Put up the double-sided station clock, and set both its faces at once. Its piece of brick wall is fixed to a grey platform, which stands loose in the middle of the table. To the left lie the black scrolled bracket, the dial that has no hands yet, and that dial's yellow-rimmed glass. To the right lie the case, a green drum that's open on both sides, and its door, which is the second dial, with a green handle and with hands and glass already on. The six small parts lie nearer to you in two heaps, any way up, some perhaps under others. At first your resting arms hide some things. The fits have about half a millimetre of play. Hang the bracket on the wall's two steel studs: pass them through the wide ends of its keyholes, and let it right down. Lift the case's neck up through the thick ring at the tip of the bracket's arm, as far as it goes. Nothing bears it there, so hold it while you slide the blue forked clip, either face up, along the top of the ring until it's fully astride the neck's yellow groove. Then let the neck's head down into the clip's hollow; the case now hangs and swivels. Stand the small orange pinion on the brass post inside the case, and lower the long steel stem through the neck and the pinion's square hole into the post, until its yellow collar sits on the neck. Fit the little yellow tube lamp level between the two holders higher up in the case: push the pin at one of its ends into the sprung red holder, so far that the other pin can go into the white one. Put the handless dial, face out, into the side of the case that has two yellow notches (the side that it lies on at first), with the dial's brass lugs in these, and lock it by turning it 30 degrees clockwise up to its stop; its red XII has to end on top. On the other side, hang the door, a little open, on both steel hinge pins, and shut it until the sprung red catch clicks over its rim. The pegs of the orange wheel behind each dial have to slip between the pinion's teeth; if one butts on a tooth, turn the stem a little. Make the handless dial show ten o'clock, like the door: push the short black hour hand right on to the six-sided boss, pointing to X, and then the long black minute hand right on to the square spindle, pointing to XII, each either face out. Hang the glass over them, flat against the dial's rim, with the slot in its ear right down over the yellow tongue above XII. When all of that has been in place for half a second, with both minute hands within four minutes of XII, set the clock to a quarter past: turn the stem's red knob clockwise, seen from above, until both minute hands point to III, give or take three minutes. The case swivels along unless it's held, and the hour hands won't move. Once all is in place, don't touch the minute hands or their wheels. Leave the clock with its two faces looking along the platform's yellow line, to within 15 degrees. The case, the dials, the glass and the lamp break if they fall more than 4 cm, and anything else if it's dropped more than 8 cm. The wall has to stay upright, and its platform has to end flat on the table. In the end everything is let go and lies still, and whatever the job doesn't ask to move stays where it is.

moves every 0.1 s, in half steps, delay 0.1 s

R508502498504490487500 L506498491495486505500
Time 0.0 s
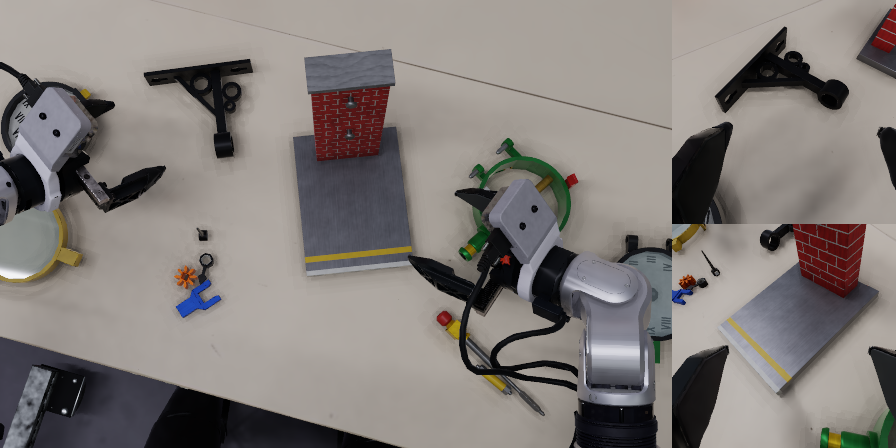C578 R522696288423546544558522578083e554674223 L449697310566555552564495423082e417674241

R516502499509480476500 L514496479490474510500
R530504496517462454460 L531486469481450518460
R538506496520448439460 L538478468476434523460
R544510495522442428460 L551492480478422523471
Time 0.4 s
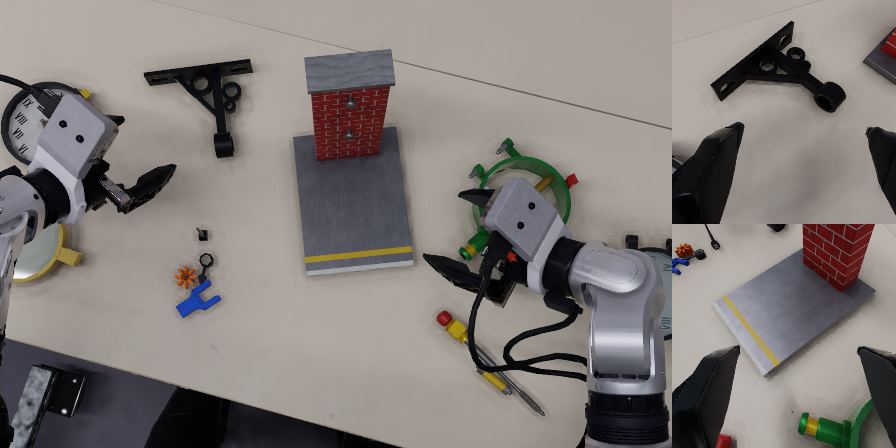C578 R525696288426556537548507587060e556671225 L453695308551561560578495438059e421676242

R545514493522440426470 L551512492480418522490
R549516490524440426483 L562546502494416511500
R550512494524440428494 L577564509508406500500
R550510494524440428500e515452511 L556564505514420499500e584546450
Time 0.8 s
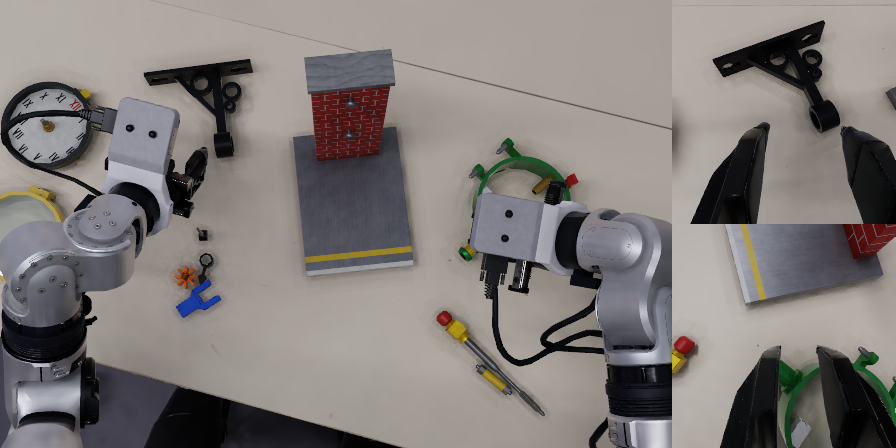C578 R533698287448583522505478597021e559663229 L469701307515569571599494485040e439684246

R550506496524440426500e516452507 L507550513520438510500e520520459
R552508494524440426500 L520524506515472503500
R544510497522438428500 L519508502508488500500
R551504500524440428500 L509496502505498503500
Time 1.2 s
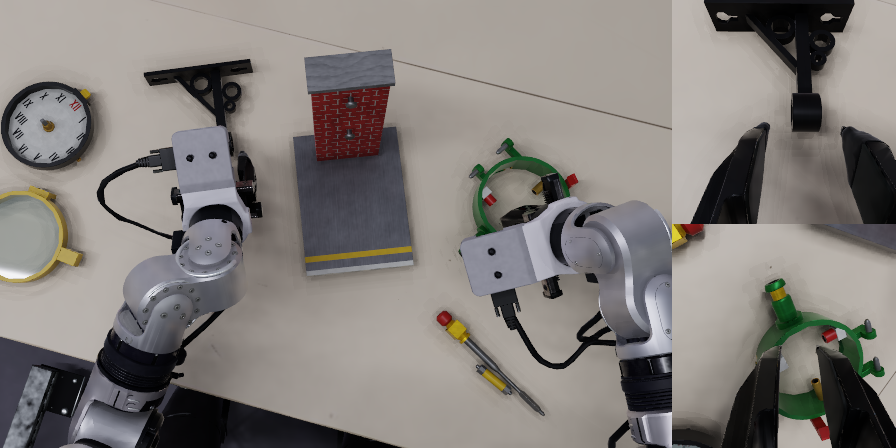C578 R542699286480596521459472587021e561656230 L468708309490563577599499513040e448689240

R551500502526440427500 L510496498
R553498501526440425500 L512496498
R550498504526440425500 L514496499
R544498503522450438500 L510496500
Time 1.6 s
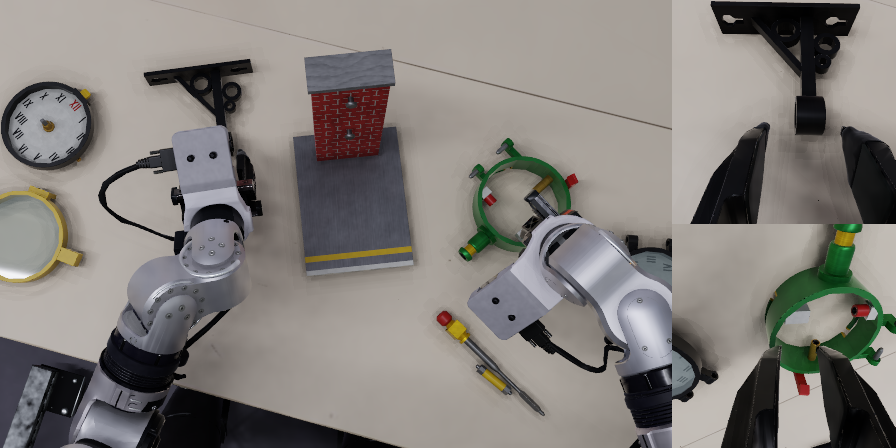C578 R550699286511593534422487561021e563653228 L468708309489563577599500514040e448689240

R535498503519460451500 L506496501
R521496504511478473500 L504496501
R513496504505492487500 L502496502
R509496502
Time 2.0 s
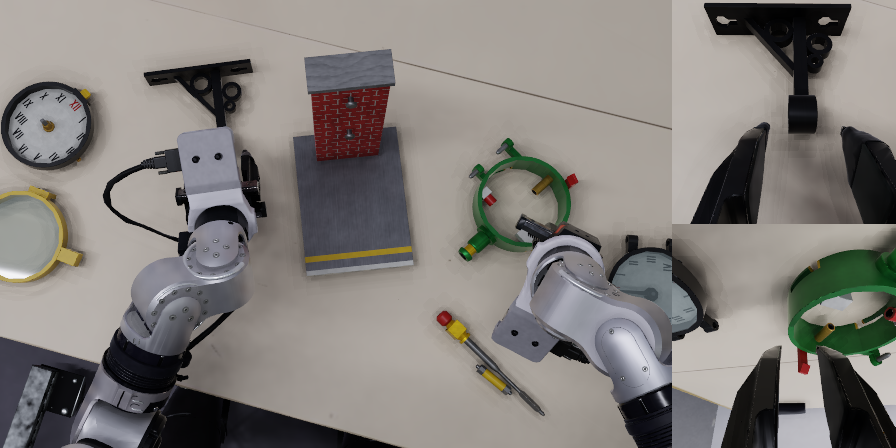C578 R553699286521588543411499545021e564652225 L469707309490563577599500513040e449689240

R509496502
R509496502
R509496502
R507496503
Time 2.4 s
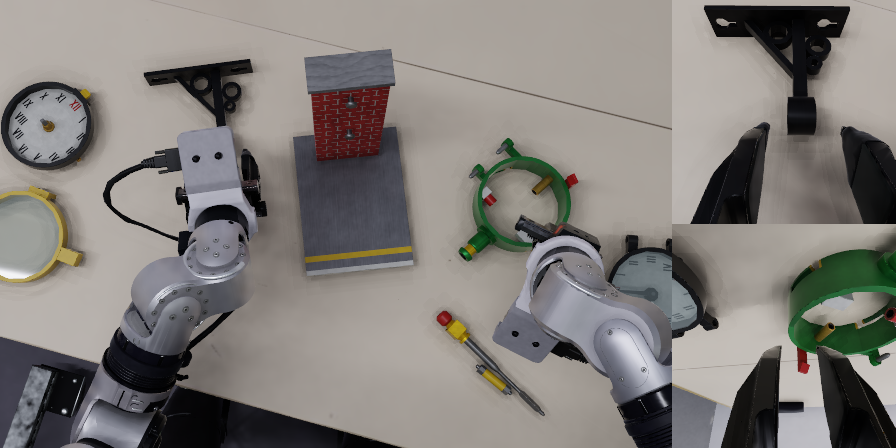C578 R553699286522587544411500545021e564652225 L469707309490562577599500513040e449689240

R505496503
R502498502
hold
hold
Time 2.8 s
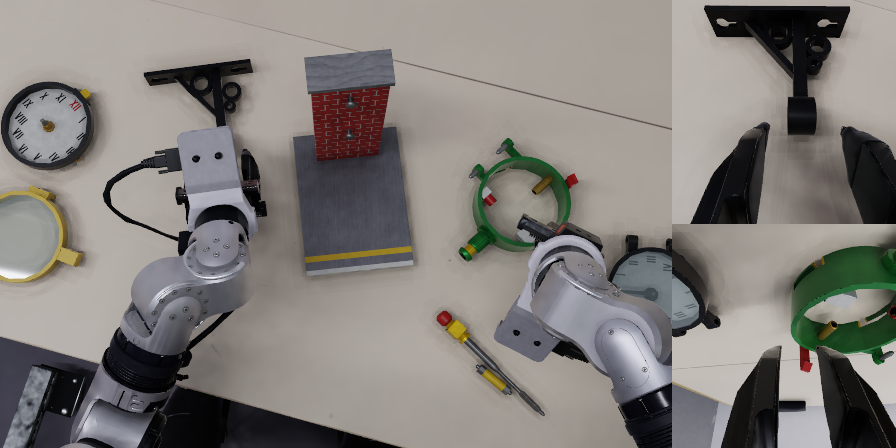C578 R554699286522587544411500546021e564652225 L469707309490562577599500513040e449689240

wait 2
L500510510
L500518518
L499522525
L497516517
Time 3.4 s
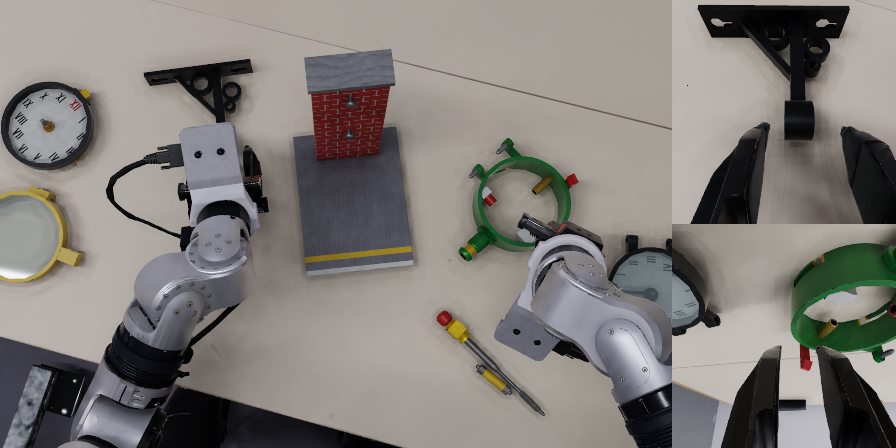C578 R554699286523587544411500546021e564652225 L469709311490563577599500513040e449688241

L497514515
L496512513
L495512515
L495512515
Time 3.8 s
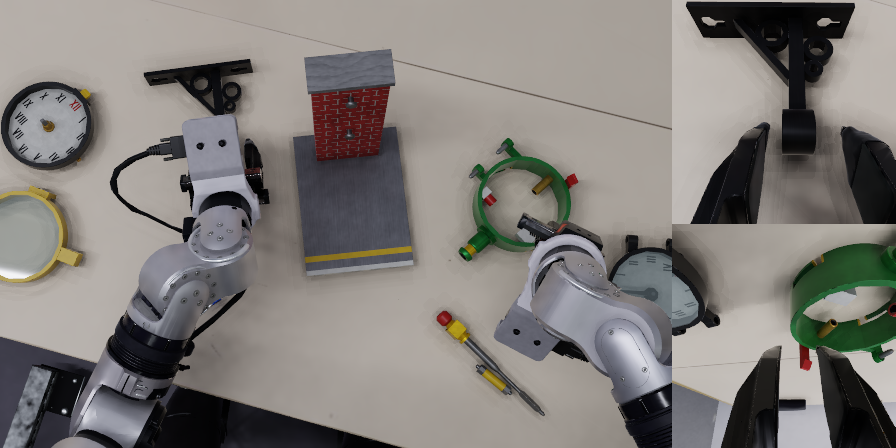C578 R554699286522587544411500546021e564652225 L469711313490563577599500513040e449688243

L495512515
L495510513
L496506509
L497502505
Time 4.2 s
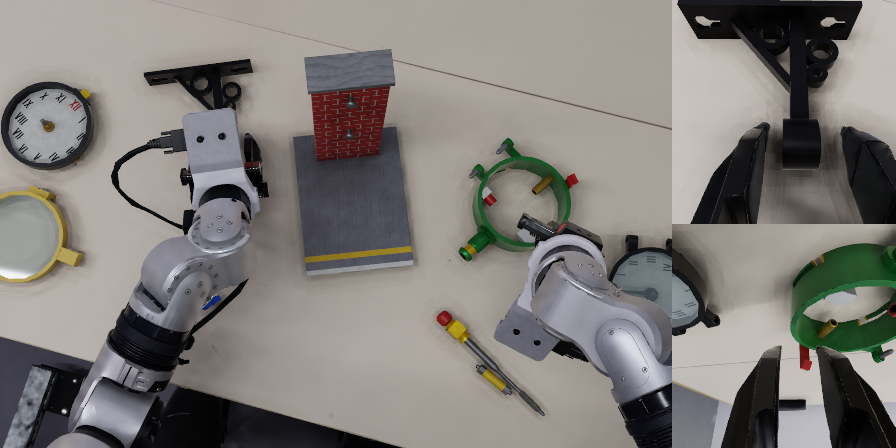C578 R554699286522587544411500546021e564652225 L469713315490563577599500513040e448687244

L496500503
hold
hold
hold
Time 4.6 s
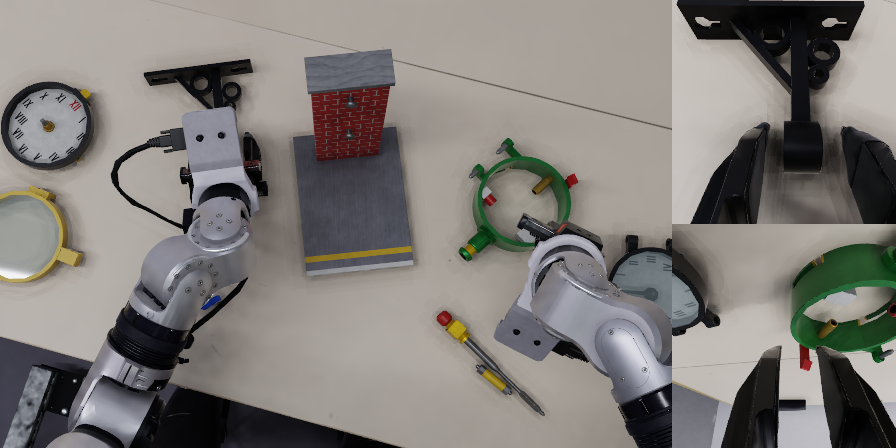C578 R554699286522587544411500546021e564652225 L469713315490563577599500513040e448687244

hold
hold
hold
L500500500500500500460
L500500500500500500460
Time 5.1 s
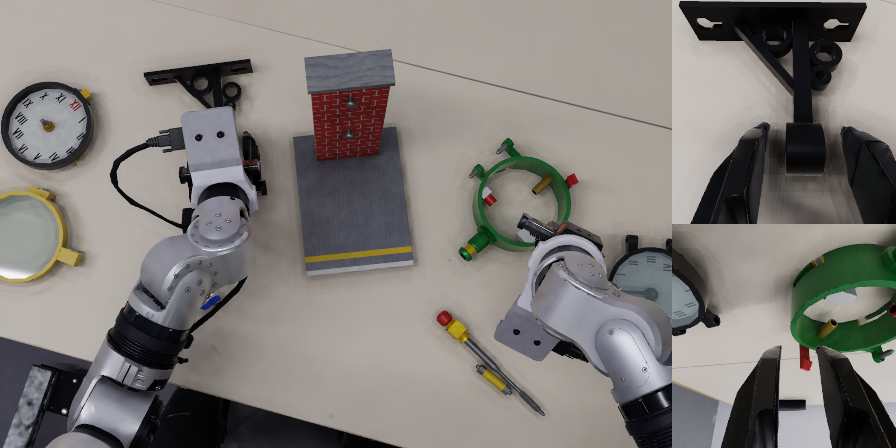C578 R554699286522587544411500546021e564652225 L468713316490563577599500513033e448687244

L500500500500500500473
L502500500500500500483
L502500500500500500483
L502500500500500498483
L500490500
L500478500
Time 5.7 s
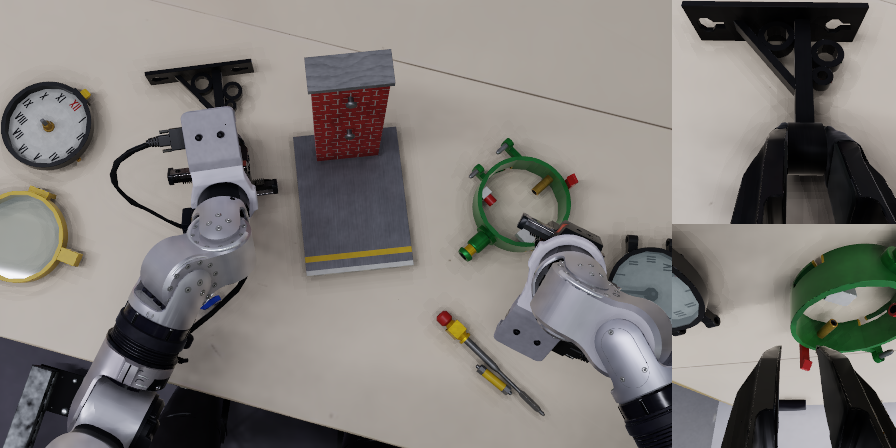C578 R554699286522587544411500546021e564652225 L468713316490563577599500513018e448687244

L500460500
L500448502
L500462500
L502482498
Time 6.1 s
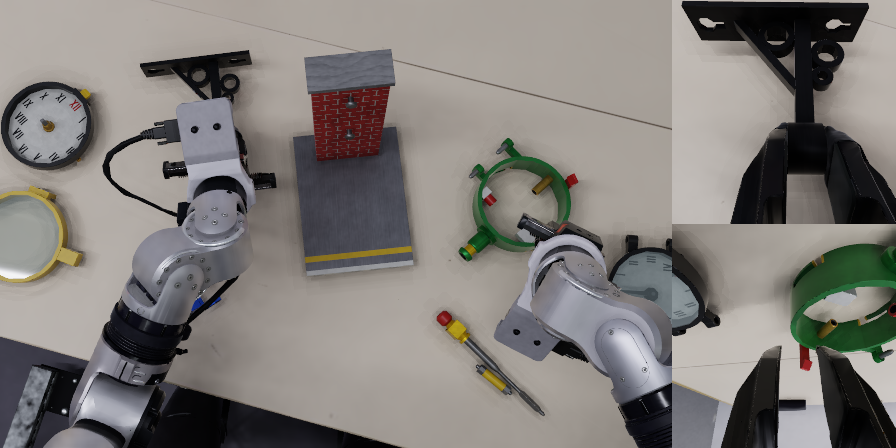C578 R554699286522587544411500546021e564652225 L468707316490563577599500513018e449686245

L500496498
hold
hold
hold
L501488484517498505490
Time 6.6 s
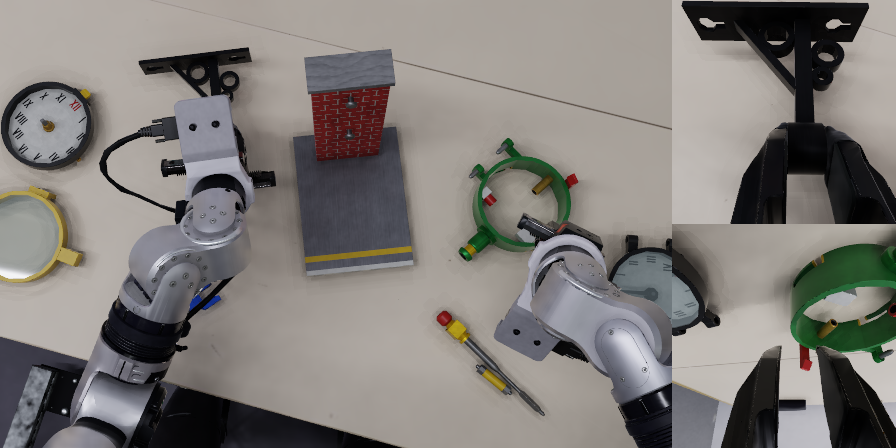C578 R554699286522587544411500546021e564652225 L468706316490563577599500513018e448687244

L502480467533498512490
L504456438564500516490
L510434418584504514490
L517414405597518497490
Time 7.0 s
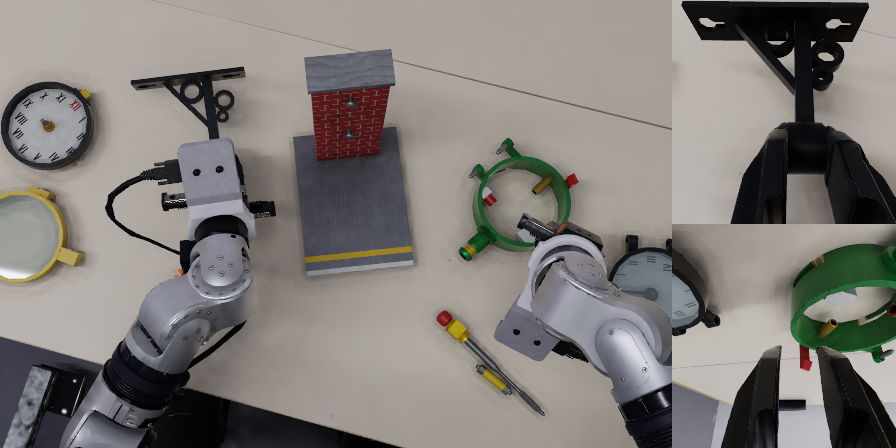C578 R554699286522587544411500546021e564652225 L466704306484540590599505515018e443690233

L531400402598532480490
L534402407583548459490
L538406413567558446490
L534422428542564434490
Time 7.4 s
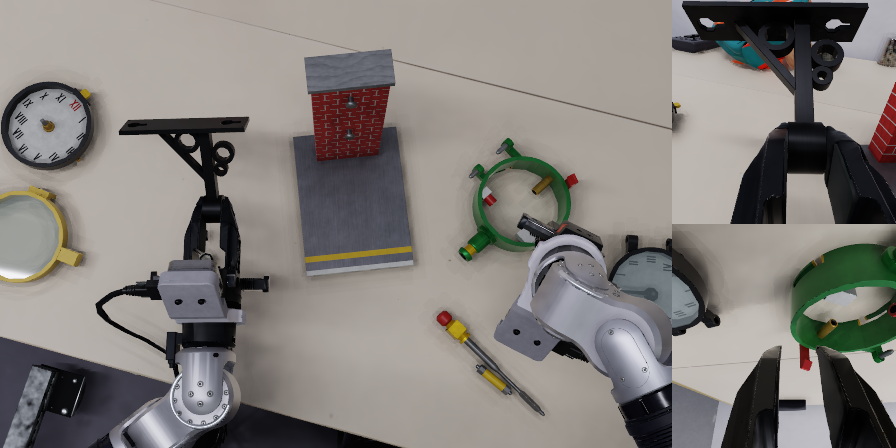C578 R554699286522587544411500546021e564652225 L470691292505498600599489495018e432689218

L532432438524566428490
L529448453503564424490
L527458462489562425490
L534464475472556424490
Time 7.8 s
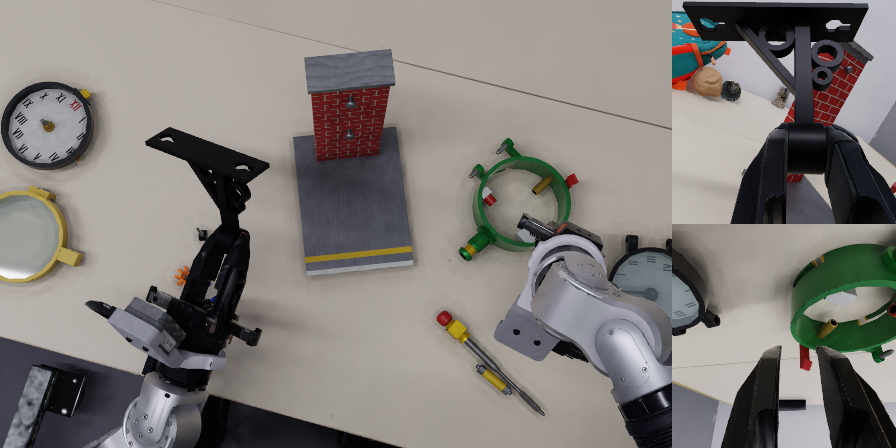C578 R554699286522587544411500546021e564652225 L477680283537476590577454456018e424685216

L537468482462552424490e486490519
L545476491447544427490
L551482498439540433490
L560484504429532441490
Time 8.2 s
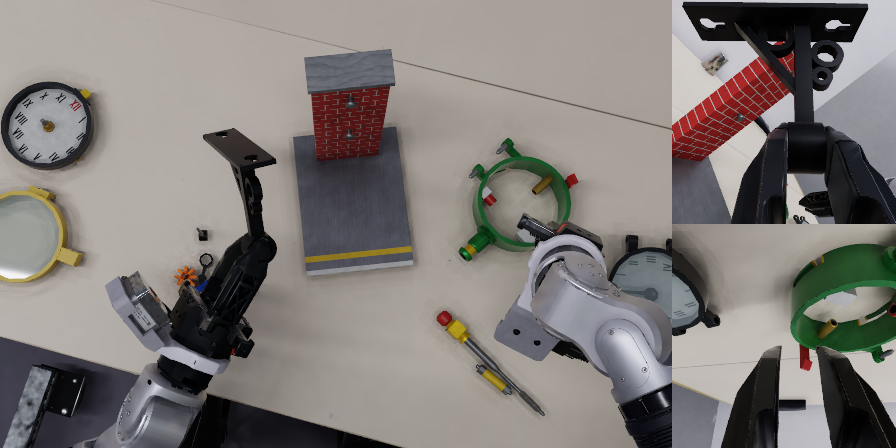C578 R554699286522587544411500546021e564652225 L484674281551475582534418454018e422684221

L563490508420524447490
L567498509429514463490
L567502509445506479490
L559508509470502494490
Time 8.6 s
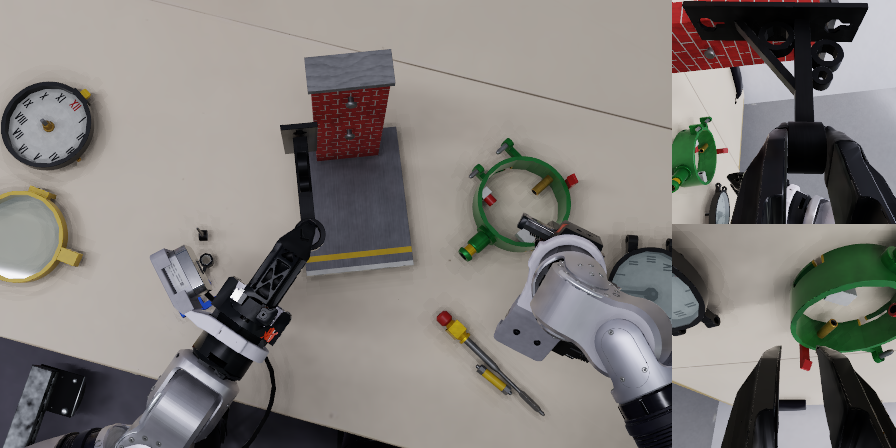C578 R554699286522587544411500546021e564652225 L495670283556493582501400491018e430688227

L549510509486500501490
L534512507497498505490
L528506507e536508497
L515506503
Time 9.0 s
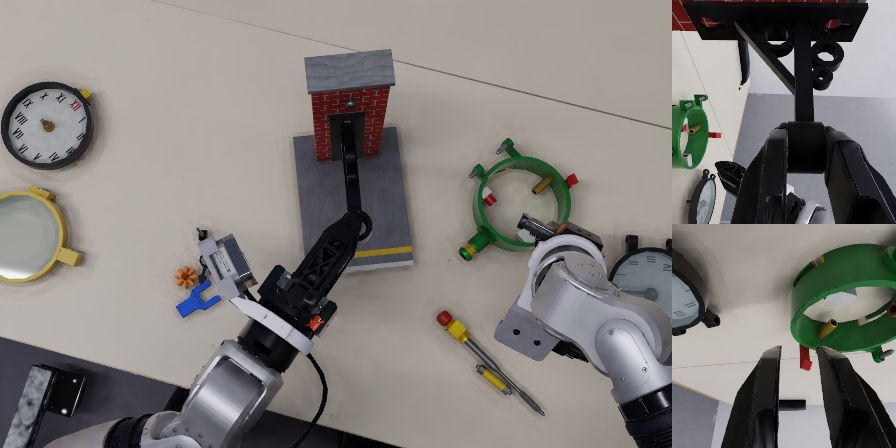C578 R554699286522587544411500546021e564652225 L504671285557501582499400502018e440691230

L504502501
L496504501
L496502501
L496502501
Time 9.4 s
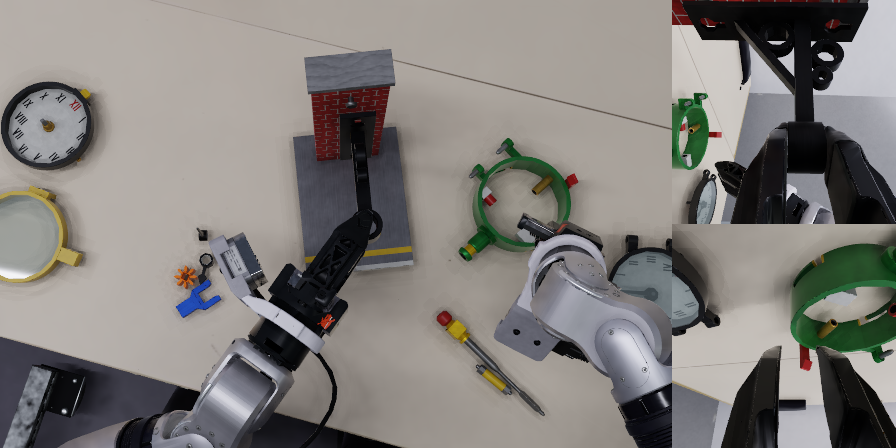C578 R554699286522587544411500546021e564652225 L505671285557501582499400501018e442691230

L496502501
hold
hold
hold
hold
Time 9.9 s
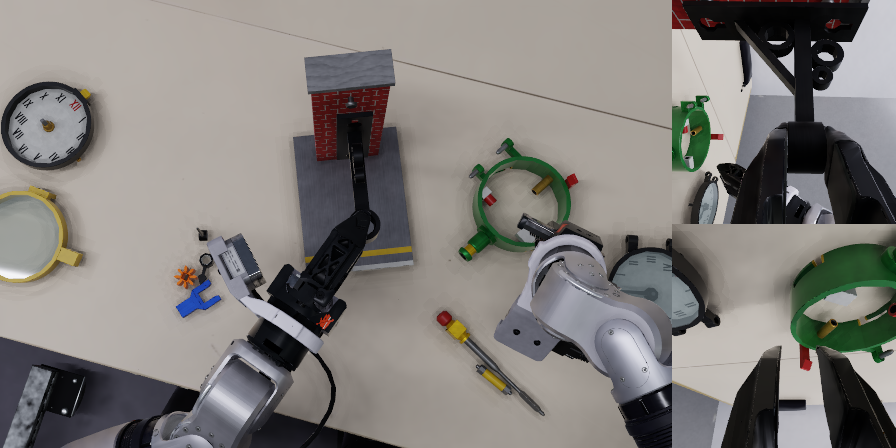C578 R554699286522587544411500546021e564652225 L505671285556501583500400501018e442691230

L501504506
L500506510
L500508510
L500504510
L500500510
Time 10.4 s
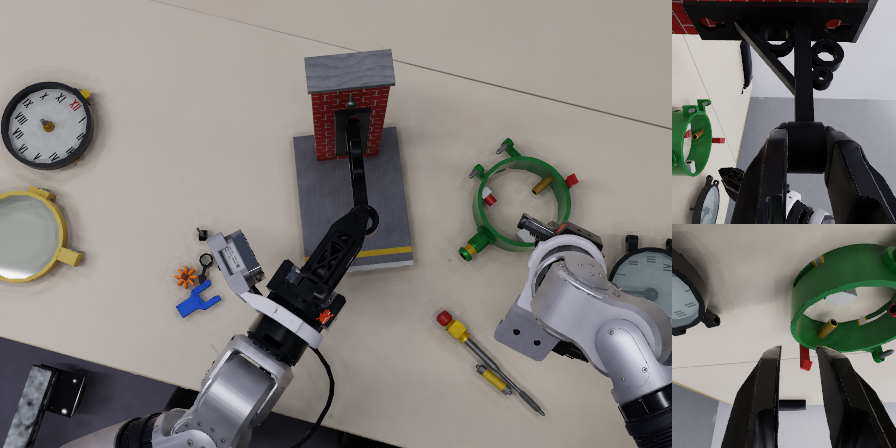C578 R554699286522587544411500546021e564652225 L505672286556501583500400501018e442691230

L501500506
hold
hold
hold
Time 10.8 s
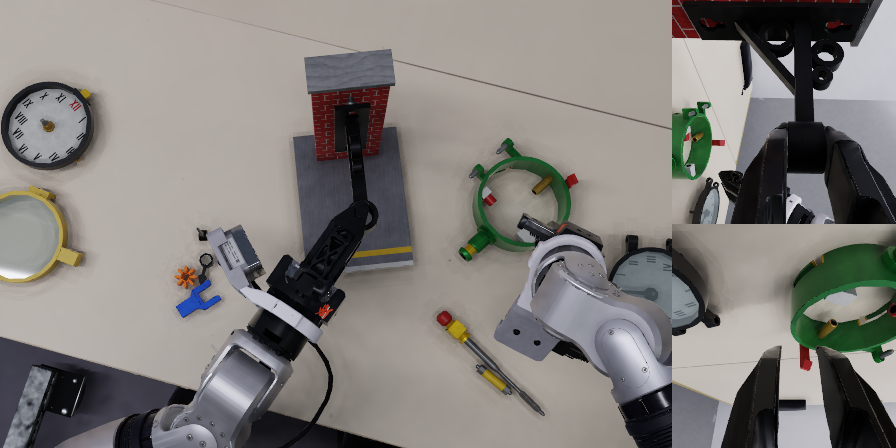C578 R554699286522587544411500546021e564652225 L505672287556501583500400501018e442691231

L501498504502500500490
L502496508
L500496510
L500498508
L500500508
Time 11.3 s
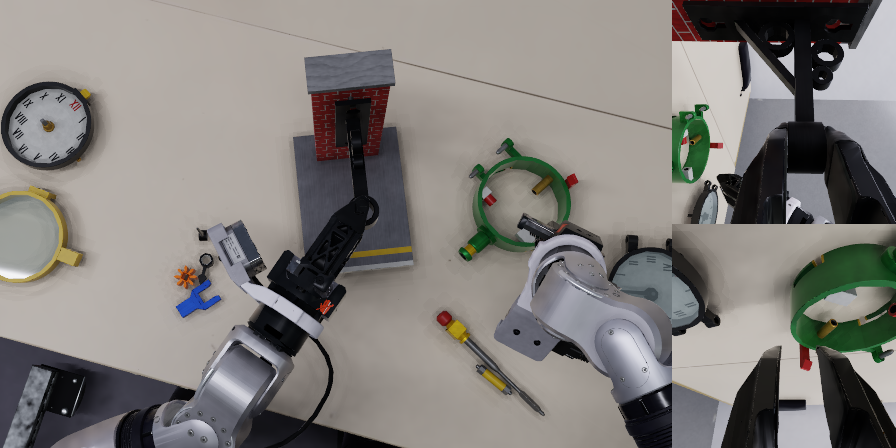C578 R554699286522587544411500546021e564652225 L505672288556500583500400500018e442691231

L500500508
L499498506
hold
hold
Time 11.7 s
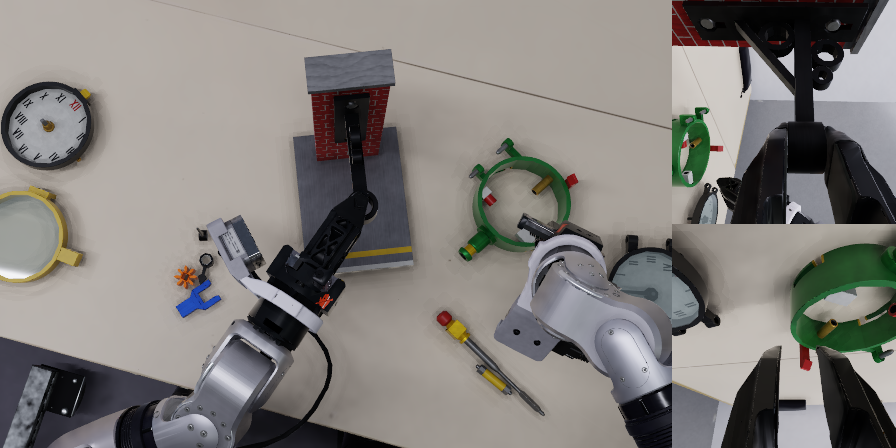C578 R554699286523587544411500546021e564652225 L505672289556500583500400500018e442691232

hold
L501498504
L500498508500500502490
L500498508
L499500506498502502490
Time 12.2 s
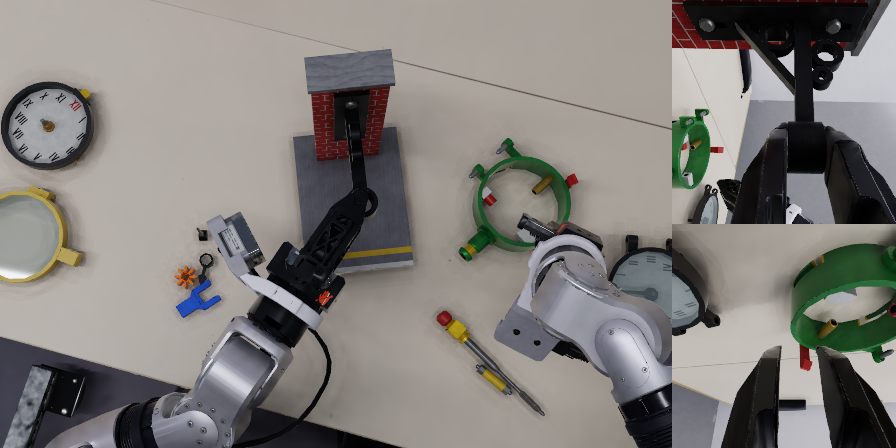C578 R554699286523587544411500546021e564652225 L505672290556500583500400500018e442691233

L499508504
L497510505496500501490
L497514505494498499490
L498516502492498500490
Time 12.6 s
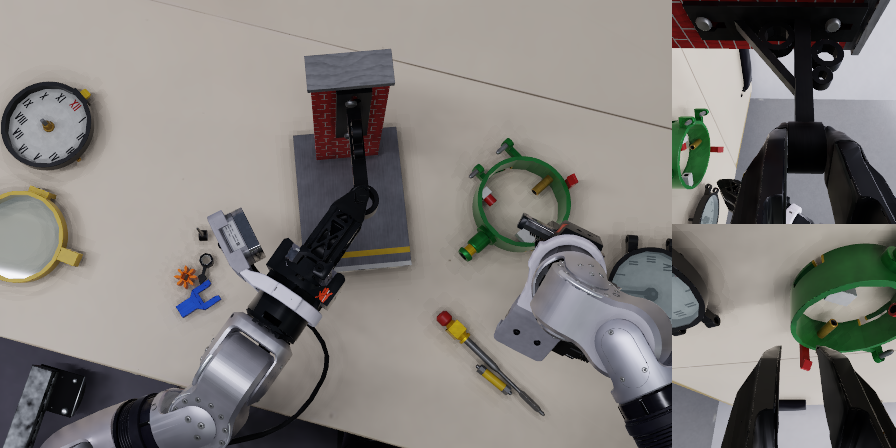C578 R554699286523587544411500546021e564652225 L505672290557500582500400500018e441690233

L498516502492498500490
L498514500492498502490
L498514500494500501490
L498514500494500501490
L498516500494500501490
L498514502494498501490
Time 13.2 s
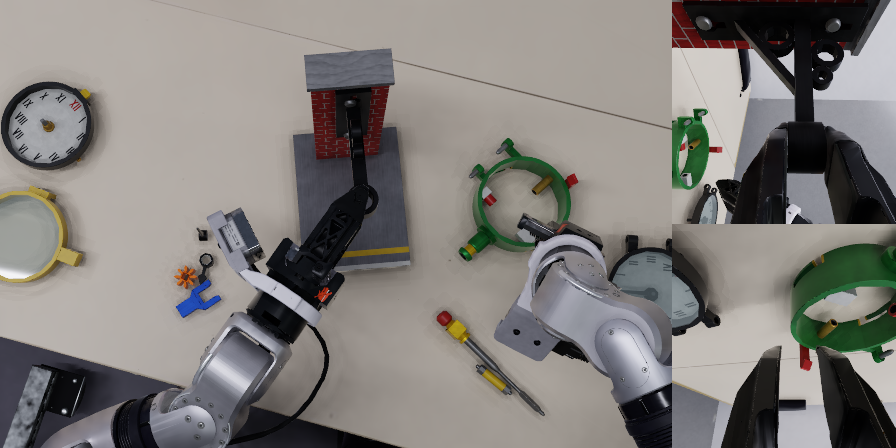C578 R554699286523587544411500546021e564652225 L505672291557500582500400500018e441691233

L498514500494498501490
L498512500494498501490
L498510500
L498510500
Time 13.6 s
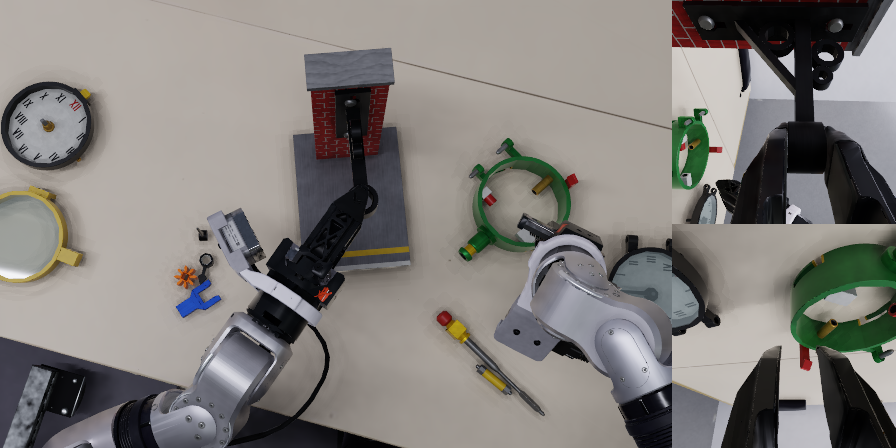C578 R554699286523587544411500546021e564652225 L505672291556500583499400501018e442691233

L498508500
L498508500
L498508500
L498508500
L500508500
L500506500
L498506500
L498506500
L500504500
hold
L500504500
L498504500
L500504500
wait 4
L496504503
L495506503
L496504503
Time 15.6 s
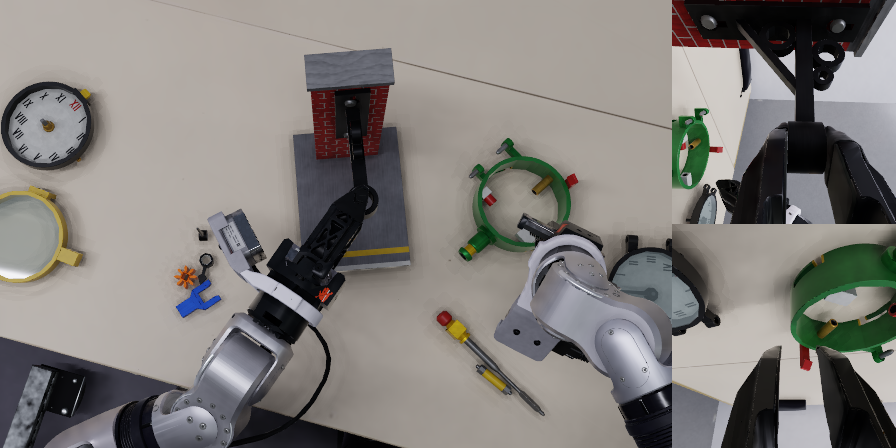C578 R554699286523587544411500546021e564652225 L505673291556500583499400501018e442691233

L498502502
hold
hold
L498506500502502500514
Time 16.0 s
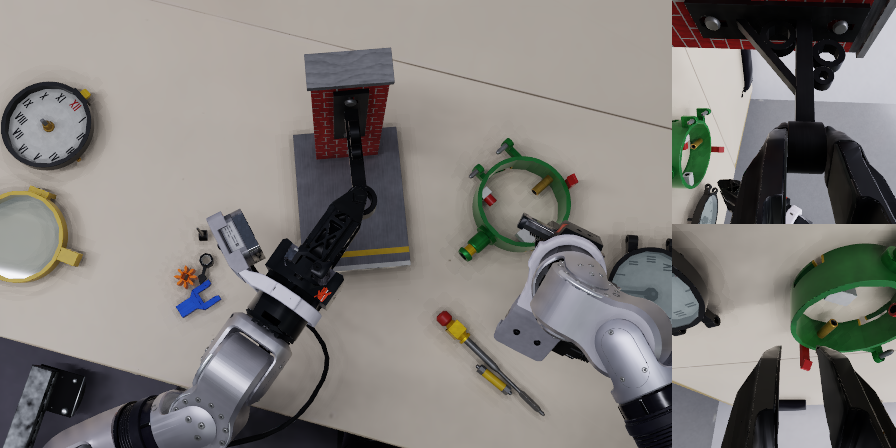C578 R554699286523587544411500546021e564652225 L504673291556501583499400502018e441691232

L500510498504504499506
L500502498506504499500
L504488499510504498500
L504490499508504500500
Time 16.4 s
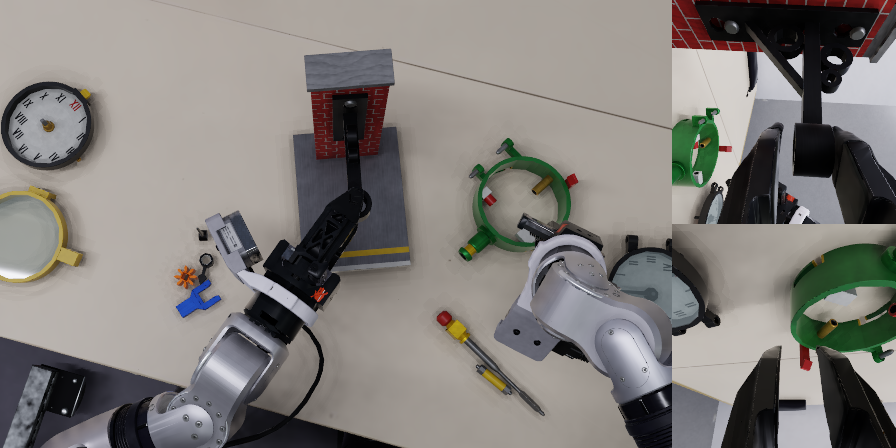C578 R554699286523587544411500546021e564652225 L504676291556502583499400504025e440691232

L504490499508502500500
L504490499506502501500
L504490499506502499500
L502490498506502501500
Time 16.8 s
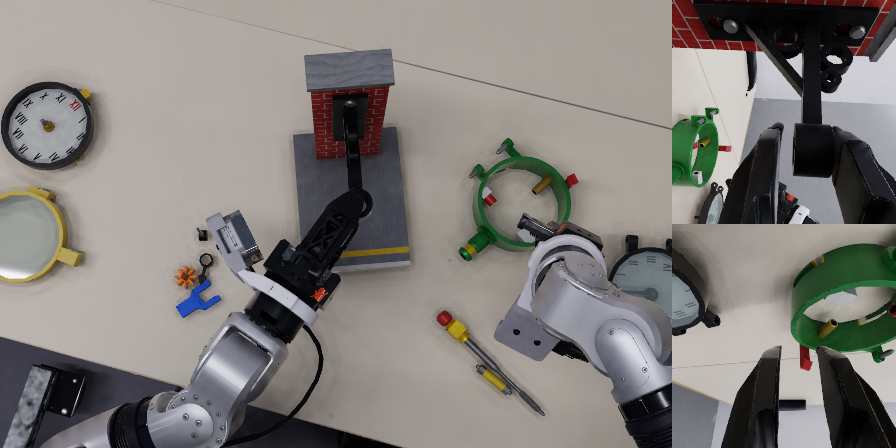C578 R554699286523587544411500546021e564652225 L504676291557502582499400503025e440691232

L502490500
L502490500
L502492500
L502492498
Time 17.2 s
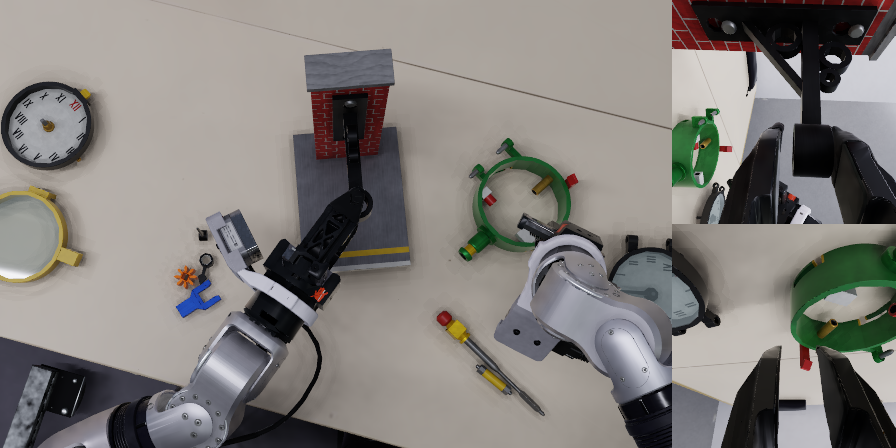C578 R554699286523587544411500546021e564652225 L504676291557502582500400502024e440691232

L502492498
L502494500
L502494500
L502494500
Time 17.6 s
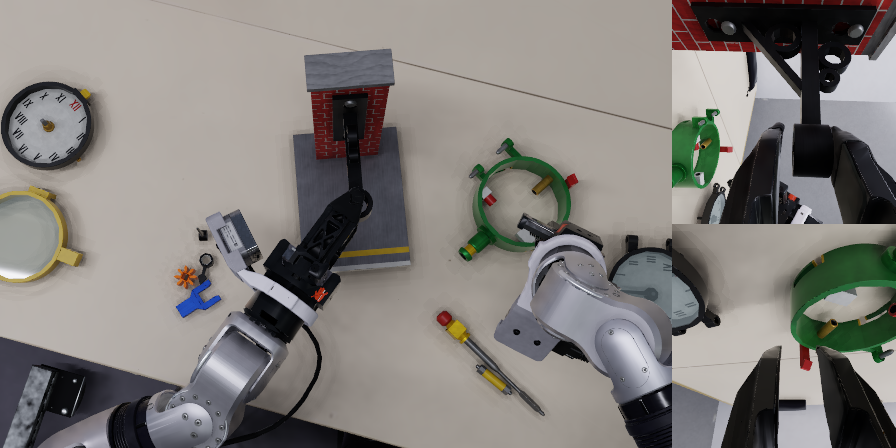C578 R554699286523587544411500546021e564652225 L504676291557502582500400502024e440691232

L502496500
L500496500
L500496500
L500496500
L500496500
hold
R506516509 L500498500500500498512
R512530518 L500498500500500498512
R517542523502498500500 L494498491500500498507
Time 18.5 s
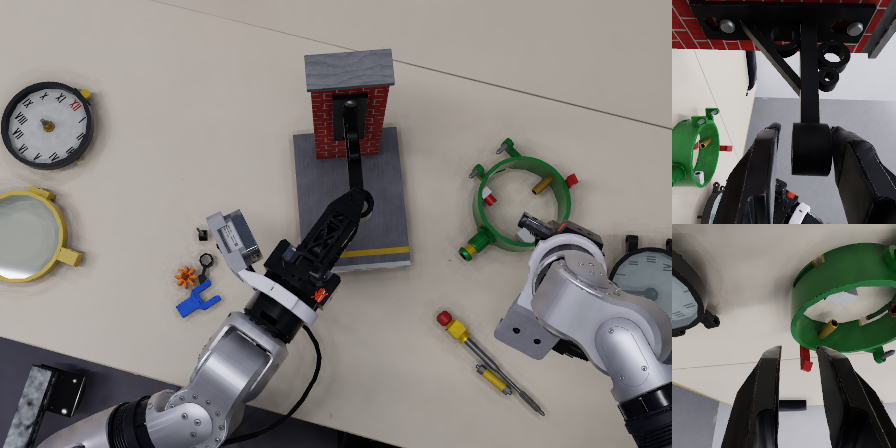C578 R555701287522587544411499546021e564653226 L504675291557502582500400502034e439690232

R517542523 L487498484
R514534520 L473502469503502504500
R511528514 L461506457506504509500
R509520513 L444522456518516531490
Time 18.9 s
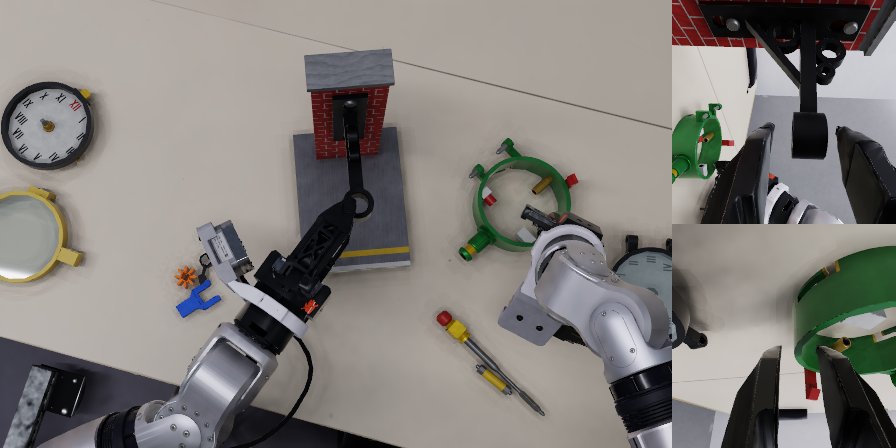C578 R557707290522587545411499546021e562656228 L501676287558502581501400502035e435689230

R507518513 L434534458531530551490
R502510510 L429548463537538564493
R501504506 L430548465537538562500e398398488
R499498504 L428548468537538562500e424398487
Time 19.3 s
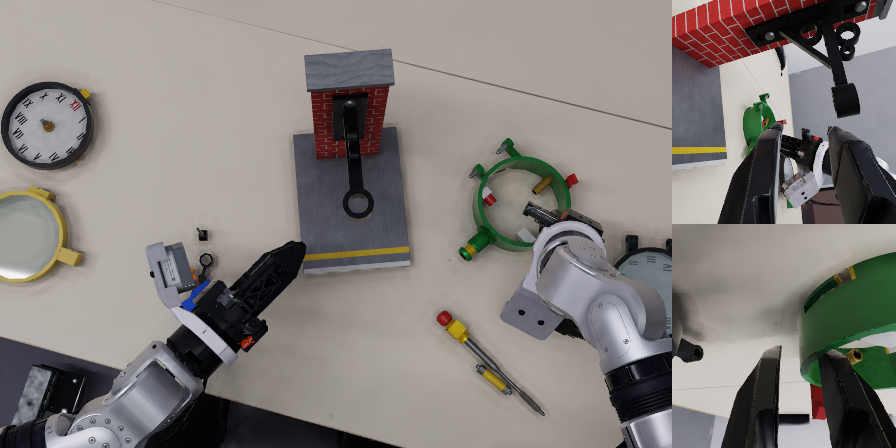C578 R558710291522587544411499546021e561657229 L487685279571511569535409478025e414675227

R497498505 L425550470539538563500
R497498505 L422552475542538567500
R496498503 L420554475542536567500
L418556476542536569500
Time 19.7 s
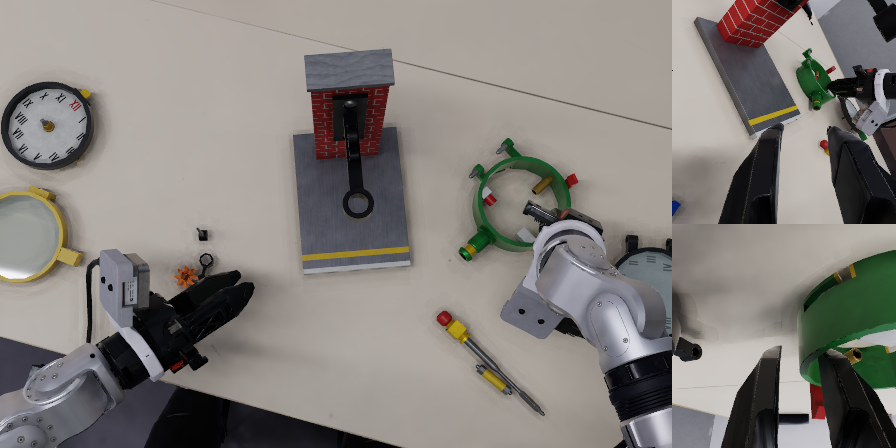C578 R558710292522587545411500546021e561657230 L474695272579528555558436450025e405658226

L416554476544538569500
L416554476544538569500
L414556477545538571500
L427546482537532560500
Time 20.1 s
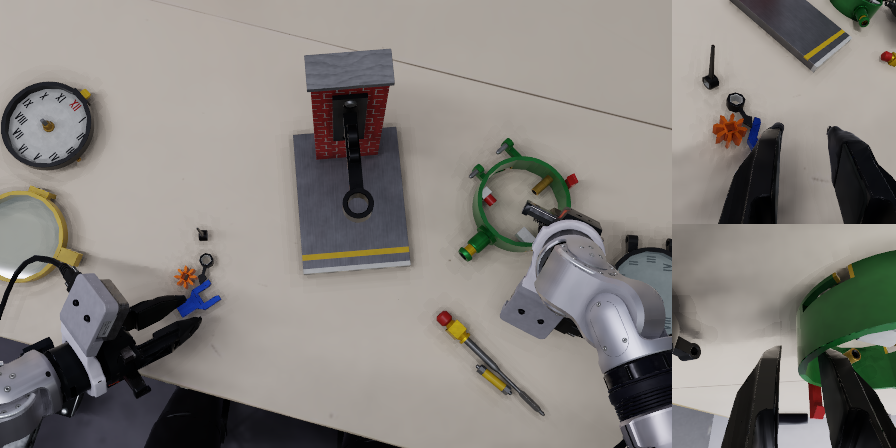C578 R558710292522587545411500545021e561657230 L460705267575548546561476425025e403648227

L440538488530526549500
L464522495518514527500
L477512498509506514500
L486506503501500506500
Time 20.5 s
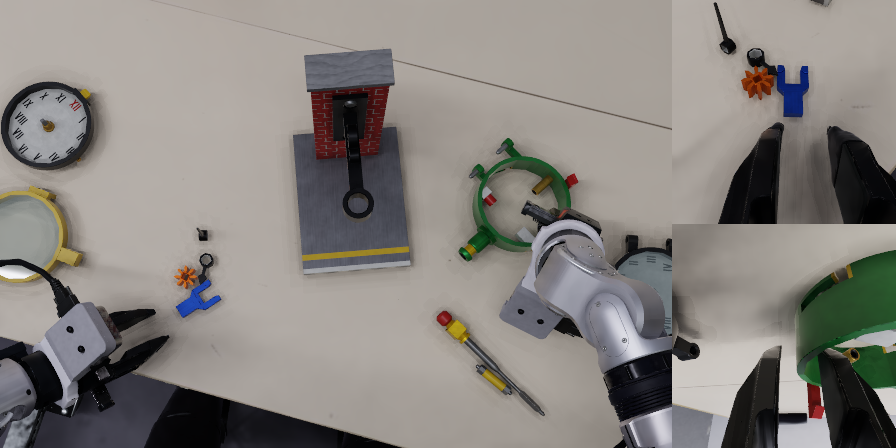C578 R557710292522587545411500545021e561657230 L454709265571556544554497416025e403645227

L488504502
L488504502
L489504504
L491504504
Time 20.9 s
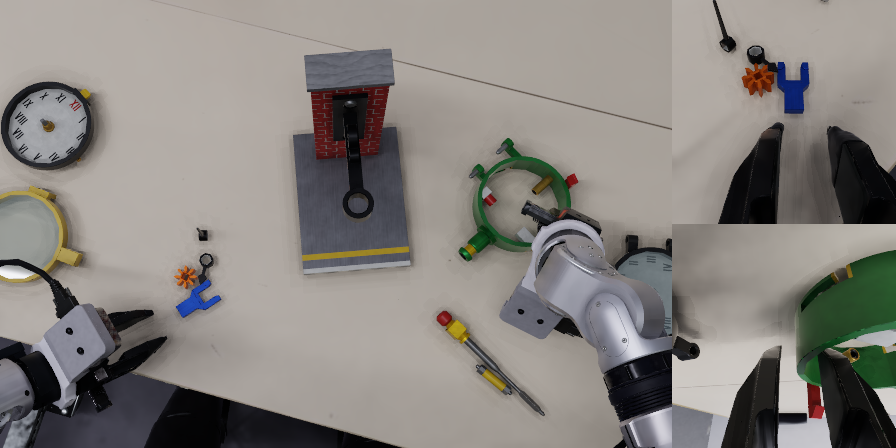C578 R557710292522587545411500545021e561657230 L453709265570557543554498416025e403645227

L495502503
L496500503
hold
hold
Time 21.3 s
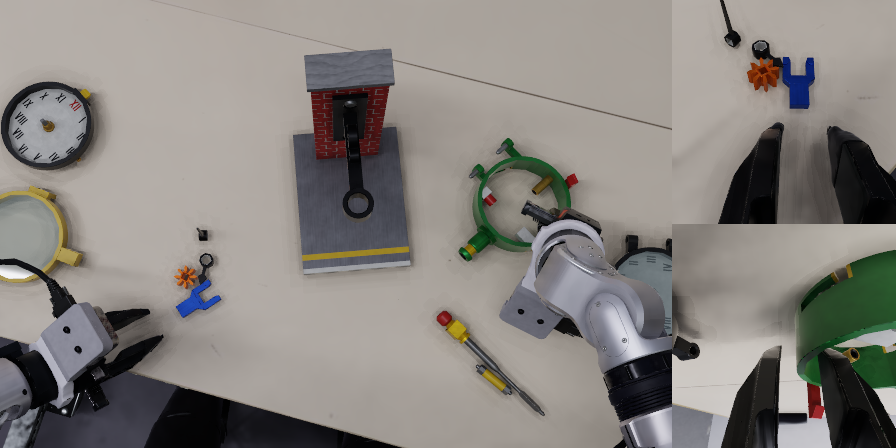C578 R557710292522587545411500545021e561657230 L452710265569557544555498416025e403645227

hold
hold
R500500500500500498480 L514508507502500500500
R500500500500500498480 L528516517504500499500
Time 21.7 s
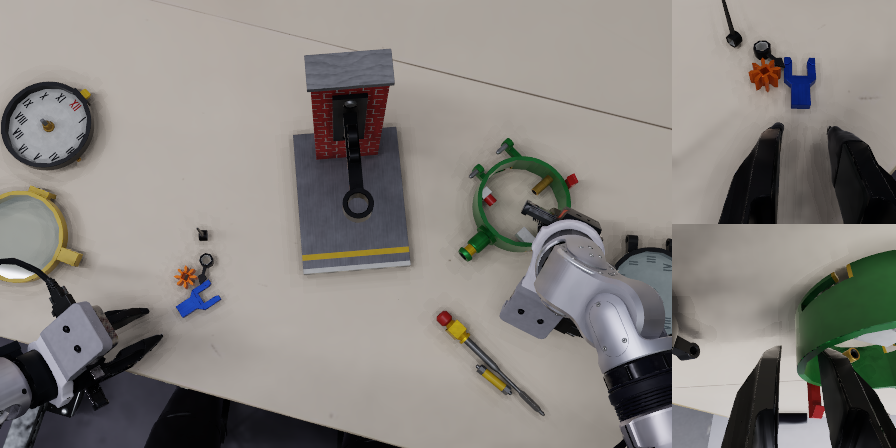C578 R557710292522587545411499545015e561657230 L452710265569557544555498416025e403645227

R500500500500500500491 L525516511
R500490500500498500495 L519516504
R500480500500500500495 L517514503
R498470500498500500495 L520510506
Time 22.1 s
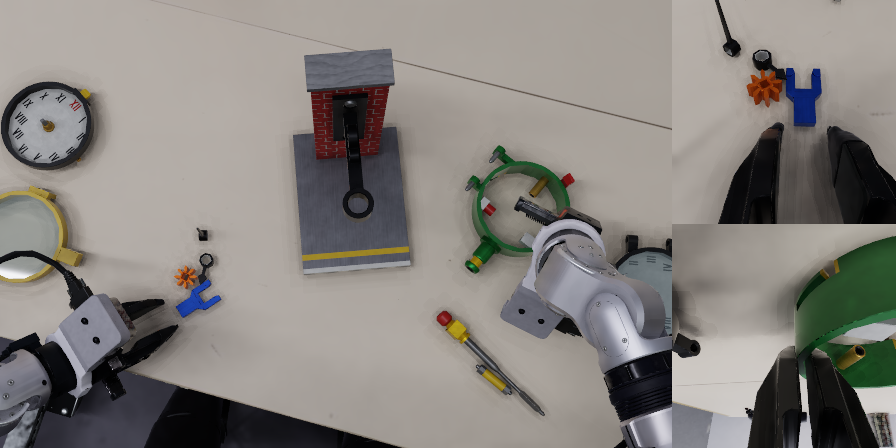C578 R558709292523586545410501545006e561656230 L456712268569556545555499417025e403650226

R494470501 L513510502
R496474501 L508506498
R496478501 L508504500
R496478501 L506504501
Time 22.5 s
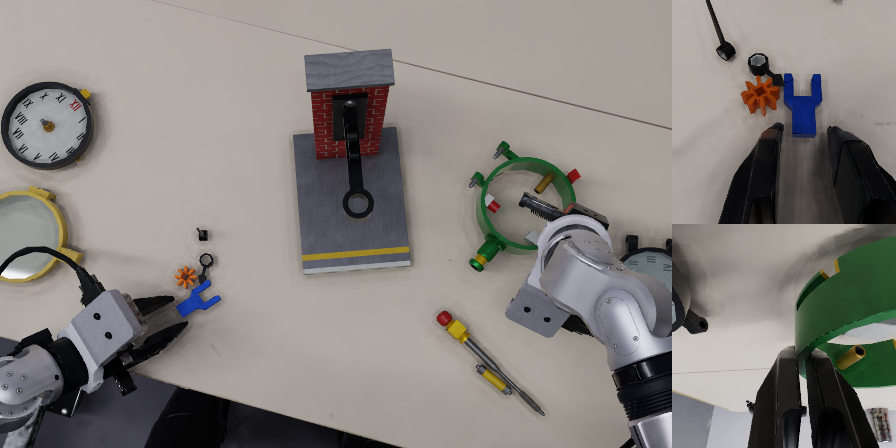C578 R558705292523587544410501544006e562654230 L458713269569556545555499417025e403653226

R496482503 L506502501
R496490501 L509504502
R496494503 L513506505
R496496503 L511506504
